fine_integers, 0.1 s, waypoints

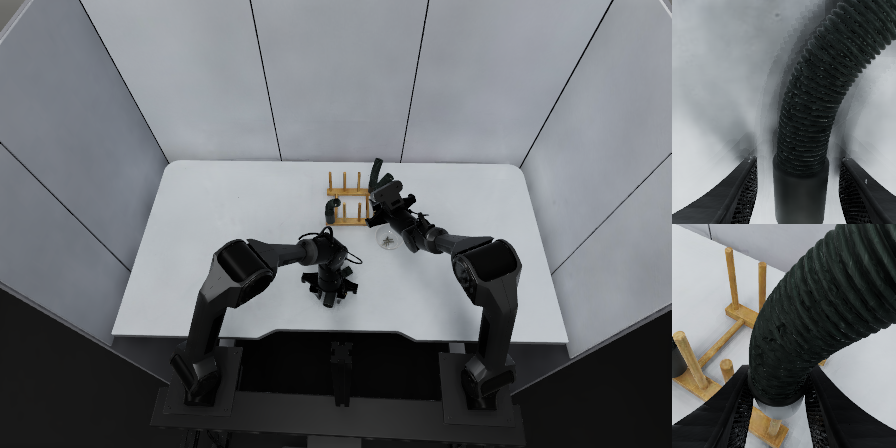R 463 -94 138, 78 43 -46, 52 -85 9, 28. L 232 33 16, -11 3 -99, -21 -98 0, 46. Camera -196 -11 1059, 53 3 -85, 2 -100 -2
46334,-9440,13773,-24006,-7452,-15060,2784,23181,3312,1649,-31037,3323,1723,4609

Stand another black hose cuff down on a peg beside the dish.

46843,-9473,6858,-25037,-7454,-13536,1672,23149,3281,1652,-31109,3420,1612,4572
